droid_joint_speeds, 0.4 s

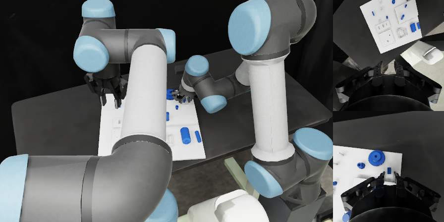R joints -174 -68 132 -179 -98 16, 513 -96 34, 43 -9 -90, -21 -98 0, 27. L joints -204 -117 117 -89 -89 17, 324 252 301, -1 1 -100, -66 -75 0, 36. Camera -441 413 974, 67 -30 -68, -41 -91 0

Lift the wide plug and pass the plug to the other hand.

[0.00, 0.00, 0.00, 0.00, 0.00, 0.00, 1.00, 0.00, 0.00, 0.00, 0.00, 0.00, 0.00, 0.58]
